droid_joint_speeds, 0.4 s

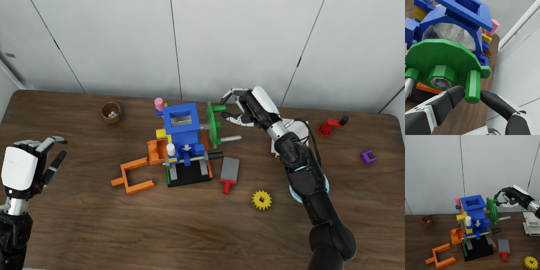R joints -48 -32 32 23 10 -6 11, 575 -73 212, -1 89 -47, 84 26 47, 17, tips -1 137 179, -6 172 175, -16 123 108, -30 128 112, -51 130 118. L joints 4 40 13 -27 35 -3 2, 407 321 248, 66 -46 -59, 54 -26 80, 21, tips 45 142 167, 43 180 163, 39 129 100, 54 131 101, 76 130 103. Camera 102 -56 1005, 44 4 -90, 8 -100 0

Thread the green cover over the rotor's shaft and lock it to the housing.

[0.02, 0.03, 0.02, -0.14, -0.03, 0.13, -0.06, 1.00, 0.000, 0.000, 0.000, 0.000, 0.000, 0.000, 0.000, 0.000, 0.000, 0.000, 0.000, 0.000, 0.000, 0.000, 0.000, 0.00, 0.00, 0.00, 0.00, 0.00, 0.00, 0.00, 0.75, 0.000, 0.000, 0.000, 0.000, 0.000, 0.000, 0.000, 0.000, 0.000, 0.000, 0.000, 0.000, 0.000, 0.000, 0.000]
